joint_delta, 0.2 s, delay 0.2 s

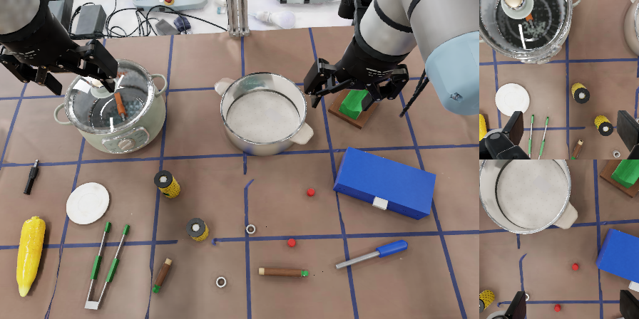R joints 94 -92 95 -98 -85 7, 488 -178 328, 5 11 -99, -5 -99 -11, 88. L joints -87 -87 -88 -89 89 3, 506 258 382, 9 -1 -100, -1 -100 1, 88. Camera 174 -15 800, 41 3 -91, -2 -100 -5

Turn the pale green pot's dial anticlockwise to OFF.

R587552628188639632459
